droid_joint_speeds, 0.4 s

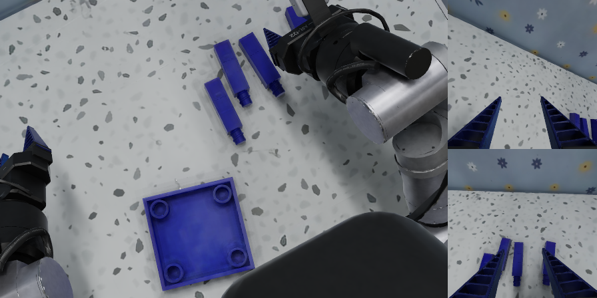R joints -10 -9 -6 -137 -15 90 -89, 426 -223 198, 75 11 -65, 12 -99 -3, 59. L joints -9 1 11 -138 15 86 69, 436 213 216, 80 -12 -59, 17 -89 43, 61. Camera 176 13 1012, 14 -8 -99, -47 -88 0

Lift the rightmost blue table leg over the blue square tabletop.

[-0.04, -0.26, 0.11, 0.18, 0.00, 0.14, 0.38, 0.54, 0.07, 0.01, 0.06, 0.01, 0.15, -0.09, -1.88, 0.46]
